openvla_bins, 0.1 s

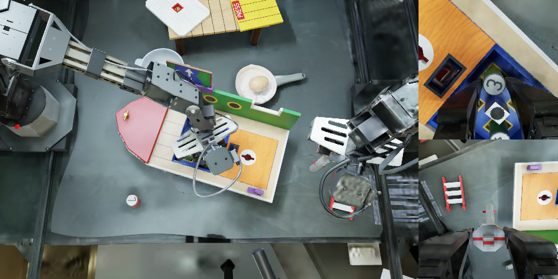R 246 29 629, 0 31 95, -94 -31 10, 38. L 1 46 801, 15 57 81, -88 45 -15, 27. Camera 825, 1 -30 -95

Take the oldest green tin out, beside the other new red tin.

128 128 128 128 128 128 108 128 126 124 128 128 128 66
